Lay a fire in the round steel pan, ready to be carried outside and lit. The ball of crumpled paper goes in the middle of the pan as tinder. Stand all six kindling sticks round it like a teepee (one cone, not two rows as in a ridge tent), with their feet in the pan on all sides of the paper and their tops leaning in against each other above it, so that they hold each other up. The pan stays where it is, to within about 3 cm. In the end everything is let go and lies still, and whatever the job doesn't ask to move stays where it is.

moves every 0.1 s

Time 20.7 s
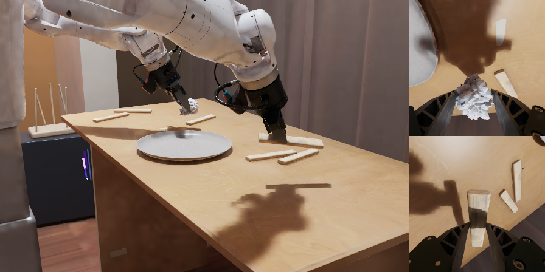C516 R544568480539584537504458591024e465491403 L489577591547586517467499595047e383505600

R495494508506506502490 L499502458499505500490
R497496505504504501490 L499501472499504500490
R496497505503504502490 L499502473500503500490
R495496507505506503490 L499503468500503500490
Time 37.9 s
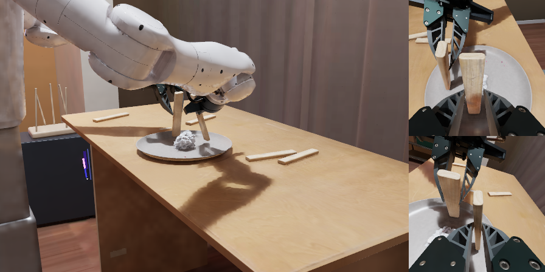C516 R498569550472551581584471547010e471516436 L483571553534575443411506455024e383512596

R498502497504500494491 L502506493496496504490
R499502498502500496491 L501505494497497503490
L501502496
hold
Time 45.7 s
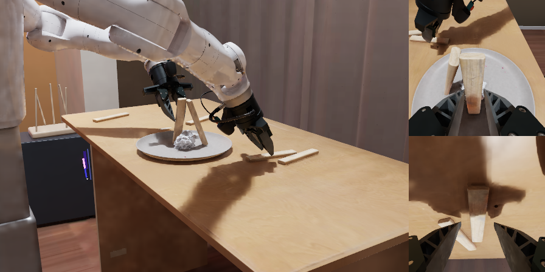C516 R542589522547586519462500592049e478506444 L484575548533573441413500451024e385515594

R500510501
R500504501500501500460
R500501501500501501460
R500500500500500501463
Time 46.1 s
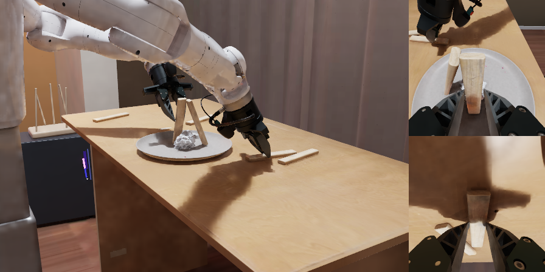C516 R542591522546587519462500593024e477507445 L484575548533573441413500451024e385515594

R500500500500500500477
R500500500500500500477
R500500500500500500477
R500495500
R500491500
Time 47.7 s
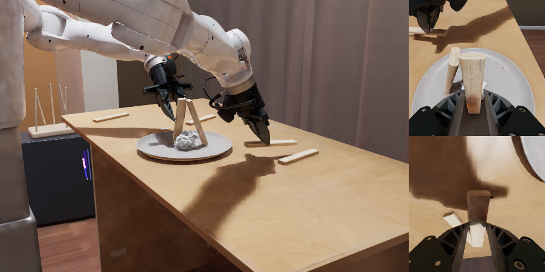C516 R541582521540590518470495595024e479503443 L484575548533573441413500451024e385515594

R494475502505513513490
R491473502505513513490
R488475502506513513490
R485477501506514513490
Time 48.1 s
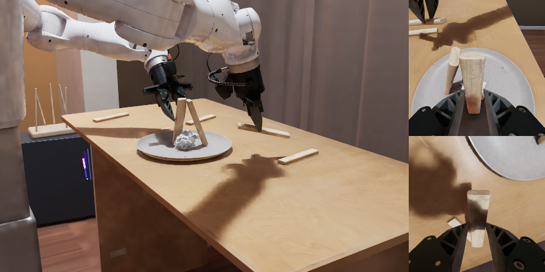C516 R535573522524595518491484598024e480501443 L484575548533573441413500451024e385515594

R483479500505514513490
R480482502505513513490
R479484502505513513490
R478487501505513514490
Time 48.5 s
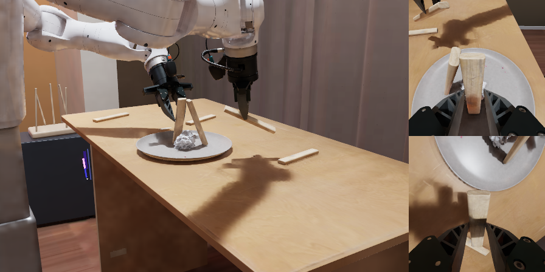C516 R526566522508597522514477596024e480500441 L484575548533573441413500451024e385515594

R476490501505513514490
R475492501505514514490
R474494502505514514490e500494488
R474497502505513514490e500493487
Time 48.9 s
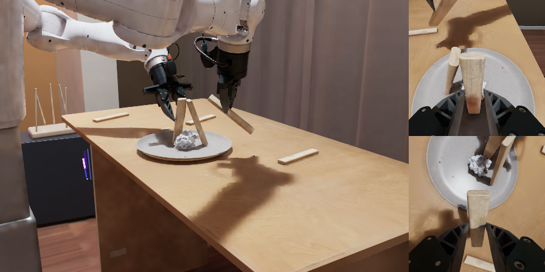C516 R515562524492595530538475589024e479500438 L484575548533573441413500451024e385515594

R476497501504513513490
R475499503504513513490
R473502505504513514490
R474505506505513514490
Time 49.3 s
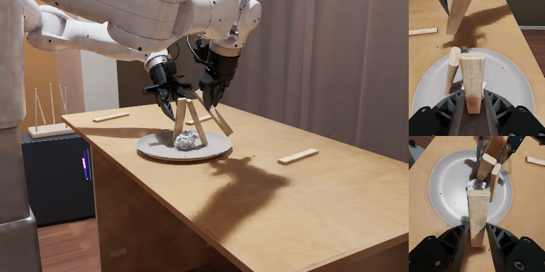C516 R505561526481590538558479578024e478501433 L484575548533573441413500451024e385515594

R475507507505514514490e495505488
R475511507504514514490e494506489
R479512506503512513490
R485510504502507509490
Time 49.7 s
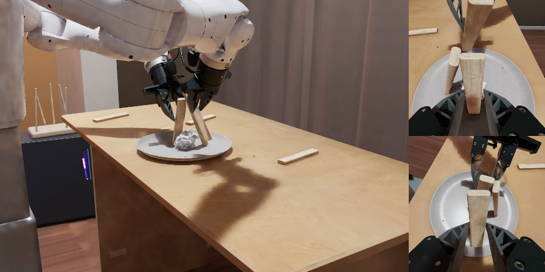C516 R496564529473584548574486566024e476504430 L484575548533573441413500451024e385515594

R490509505502506507490
R492509507502507507490
R492510506502507507490
R493508505502506505490
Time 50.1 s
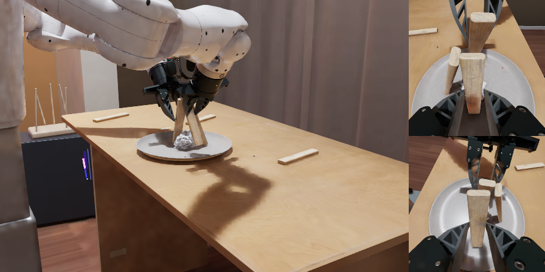C516 R493567532469579553581492558024e474507429 L484575548533573441413500451024e385515594

R495507503501504504490
R495506503501504505490
R497506504502506506490
R497508504502507507490
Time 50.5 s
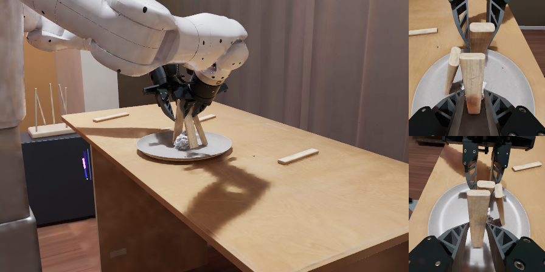C516 R491568533468575557584496554024e473509429 L484575548533573441413500451024e385515594

R497508503501506506490
R498505502501503503490
R499502501
hold
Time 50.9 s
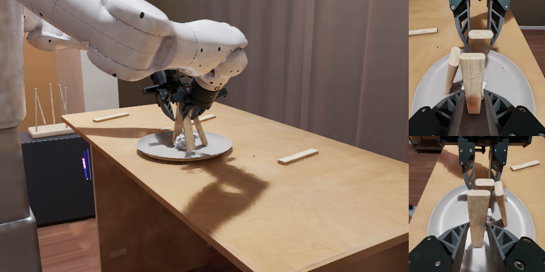C516 R490570534467573560587499549024e472511429 L484575548533573441413500451024e385515594

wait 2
R500502503
R500503506
R499503508
R499503507
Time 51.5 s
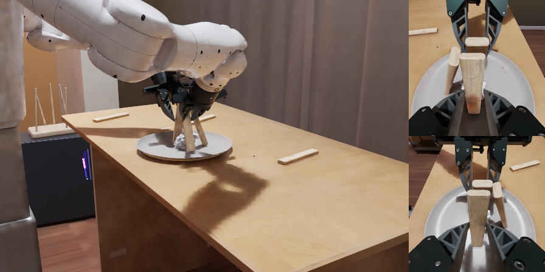C516 R490571536467573560587499549024e472512430 L484575548533573441413500451024e385515594

R500503506
R500504503
R500503502
R500502501
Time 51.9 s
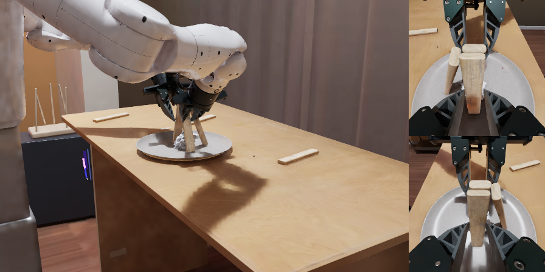C516 R490572537467573560587499549024e472512432 L484575548533573441413500451024e385515594

hold
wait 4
L500500501500500500514
L500500500500500500513
L500500500500500500511
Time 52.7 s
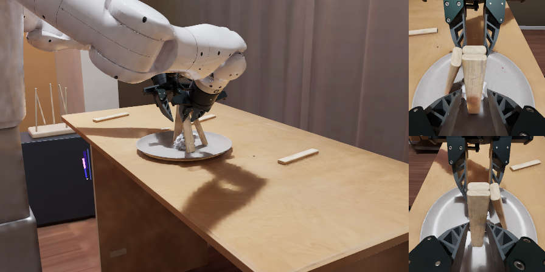C516 R490572537467573560587499549024e472512432 L484575548533573441413500451035e385515594

hold
hold
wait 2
L499497503
L497493506
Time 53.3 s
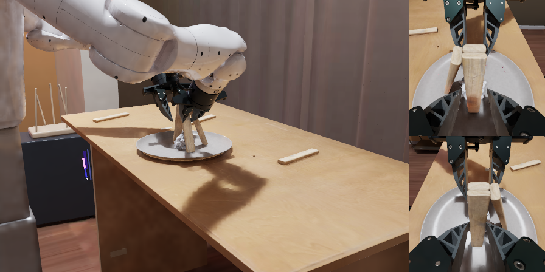C516 R490572538467573560587499549024e472512432 L484574548533574441413500451036e385514594

L494485511
L492480515
L490480519
L488481520
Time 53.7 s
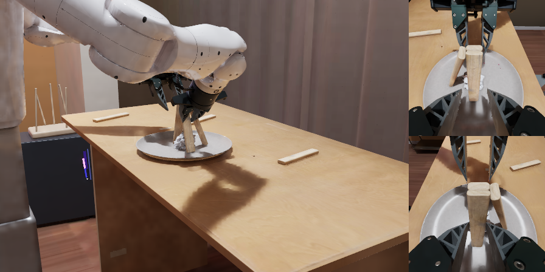C516 R490572538467573560587499549024e472512432 L481569554533574441413500451036e381511597

L484485523504504499515
L480487526508507499515
L486491520507505499509
L485493520508507499500
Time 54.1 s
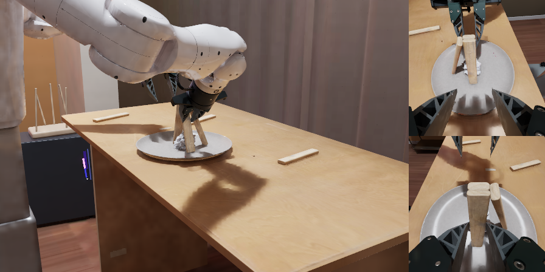C516 R490572538467573560587499549024e472512432 L473563564530578445409505458050e376506601

L479495523511511499500
L484495520509508499500
L484496519509508499500
L479497523512510498500
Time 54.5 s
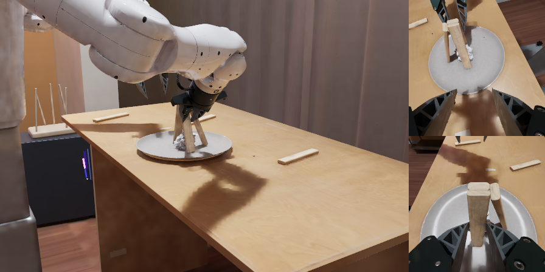C516 R490572538467573560587499549024e472512432 L466562572524585453405512472050e372501604

L484496520509507499500
L483497519509508499500
L479498524512511499500
L482499520509508499500
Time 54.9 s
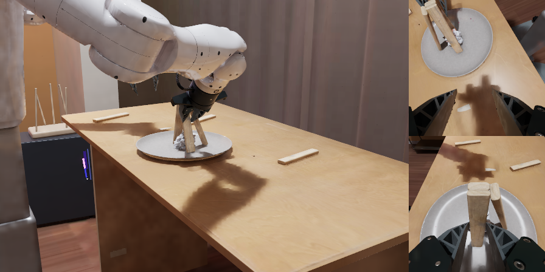C516 R490572538467573560587499549024e472512432 L458561581520591464402517487050e366496606

L483499519509508499500
L478500524512510499500
L483499519509507499500
L482500518509508499500
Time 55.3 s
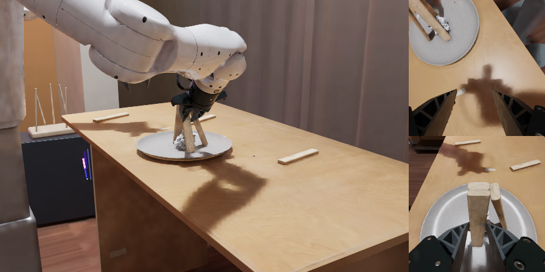C516 R490572538467573560587499549024e472512432 L451561590518595474402519501050e361493607

L478502523512511499500e482485502
L483501519509507499500e485486502
L483501520509507499500
L479502524512510499500
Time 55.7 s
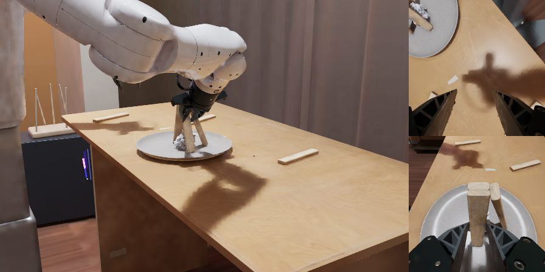C516 R490572538467573560587499549024e472512432 L444562599517598487403520517050e354488607

L482502518509508499500
L482503517508508499500
L478504523511510499500
L481504518509507500500
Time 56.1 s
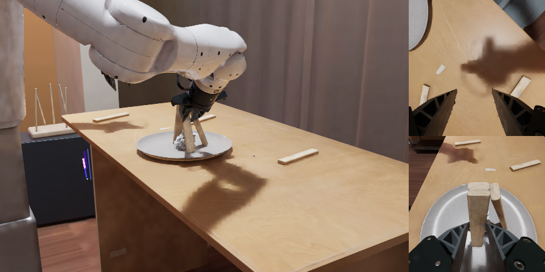C516 R490572538467573560587499549024e472512432 L437563607518598498406518530050e347485606

L482505516508508500500
L479506521511511499500
L481506518509507499500
L480508516508507500500
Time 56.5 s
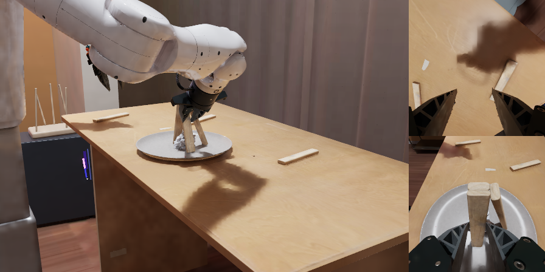C516 R490572538467573560587499549024e472512432 L429565616521597510412514545050e339482604

L478509521511510499500
L480508517508507500500
L483510512506506501500
L487510512507507500500
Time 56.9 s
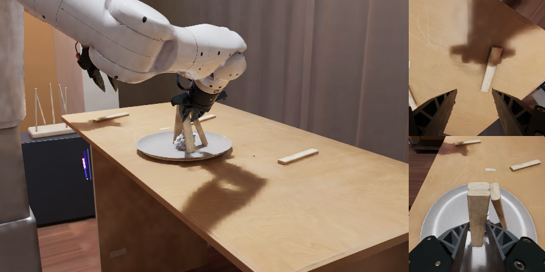C516 R490572538467573560587499549024e472512432 L423568623524595520418509556050e334479602

L485511511507506500500
L488509509506505500500
L492506505503503500500
L495506502503503500500
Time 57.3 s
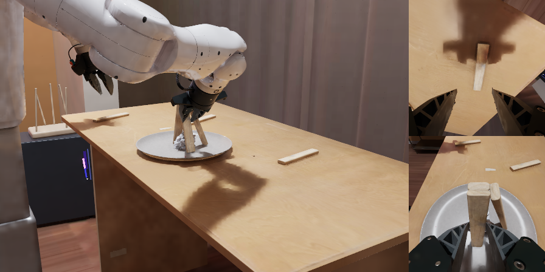C516 R490572538467573560587499549024e472512432 L419570627525593525421505561050e331477601

L496507502504504500500
L496509501503504500500
L496508502503503500500
L496508502503503500500
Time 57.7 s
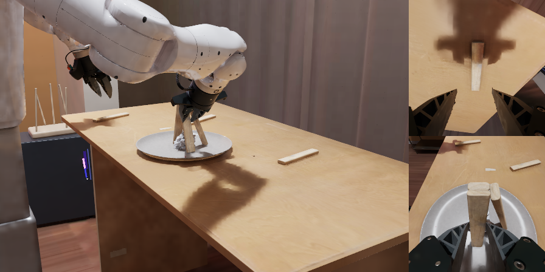C516 R490572538467573560587499549024e472512432 L418573628527592529424502565050e331477601

L496507501503503500500
L497506501
L498503499
hold
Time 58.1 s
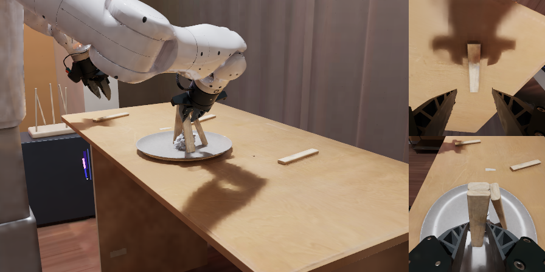C516 R490572538467573560587499549024e472512432 L417575629528591531426500567050e331477601

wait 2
L502512502
L504522504
L504531503
L504533503
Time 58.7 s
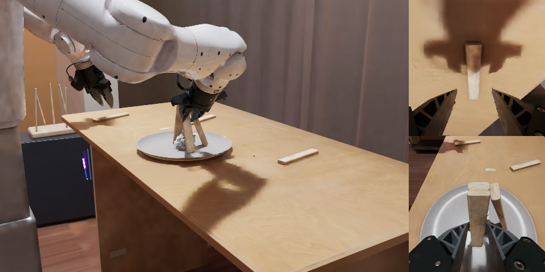C516 R490572538467573560587499549024e472512432 L419583631529591531426500567050e334481602

L502522502
L501517502
L503517503
L502514500
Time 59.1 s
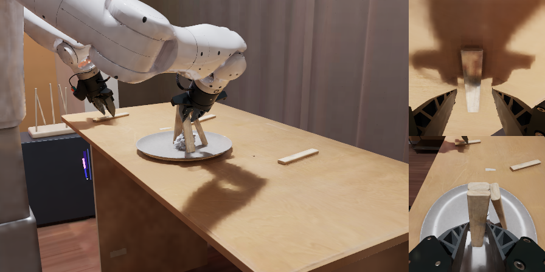C516 R490572538467573560587499549024e472512432 L420590632528591531426500567050e338484603

L501508500
L501506500501501499500
L501505500501500499460
L500503499500500500460
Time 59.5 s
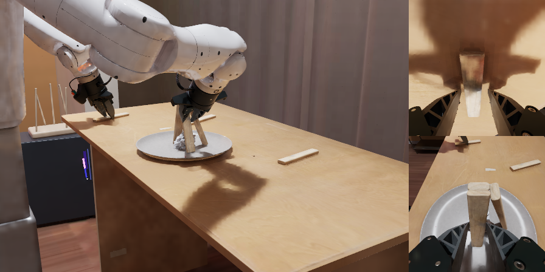C516 R490572538467573560587499549024e472512432 L420592632529590532426500568031e338486604

L500501500499500501463
L500501500500500501477
L500501500500500500477
L500501499500500500477
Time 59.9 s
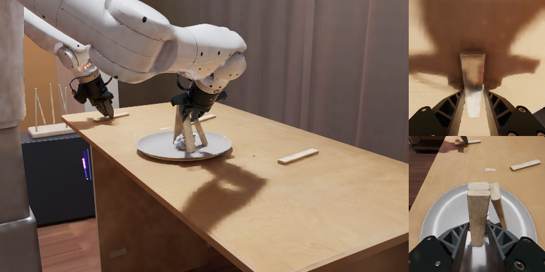C516 R490572538467573560587499549024e472512432 L420592632529590532426500568024e339486604

L500496499
L499491499
L500483500
L502477502
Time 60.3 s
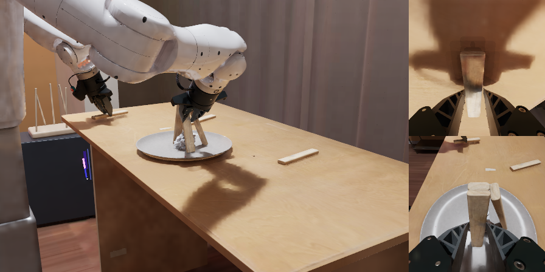C516 R490572538467573560587499549024e472512432 L419590631528591531426500568024e337484603

L503484502
L502493502
L501498500
hold
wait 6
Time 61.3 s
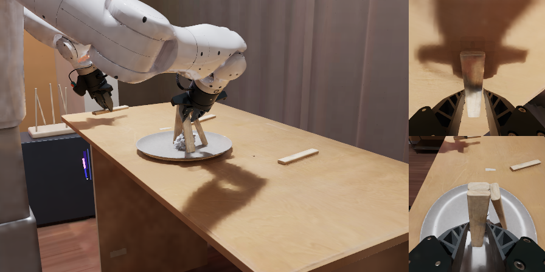C516 R490572538467573560587499549024e472512432 L420586632529591531426500568024e336482603

L501494499498496496490
L501488498496492493490
L504482492494489490490
L507478485493487489490
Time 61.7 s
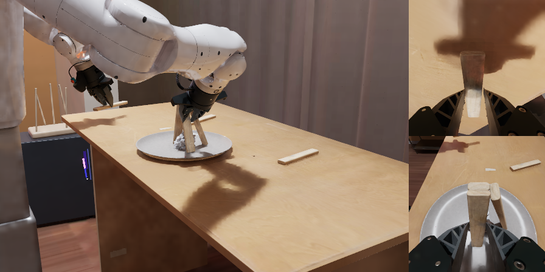C516 R490572538467573560587499549024e472512432 L421581629534589529419513557024e333480602

L510480479493487489490
L511482478493487488490
L511486475492488488490
L511488475491488489490
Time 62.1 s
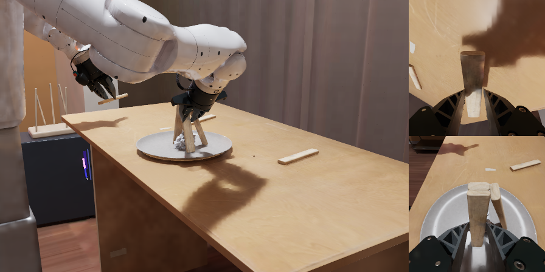C516 R490572538467573560587499549024e472512432 L425574621543586528413530540024e330477600

L511490473491488489490
L512490473491488488490
L511492471490488489490
L511494472490488490490
